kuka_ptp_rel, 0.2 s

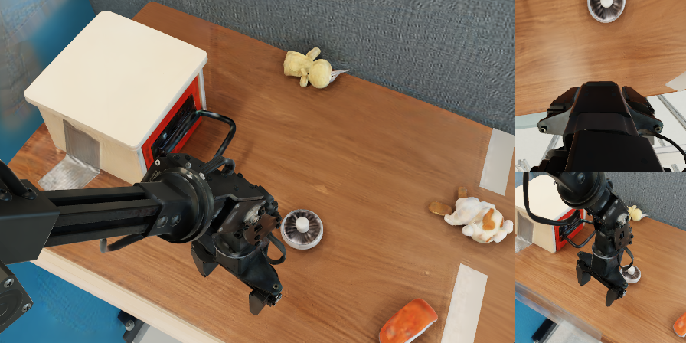R joints -13 1 45 5 43 -8, 223 -45 61, -1 3 -100, -15 -99 -3, 56. Camera 28 -180 629, 47 26 -84, 49 -87 0

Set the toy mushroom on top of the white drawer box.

PTP_REL {A1 0.24, A2 1.89, A3 -3.25, A4 -0.28, A5 1.34, A6 0.51}
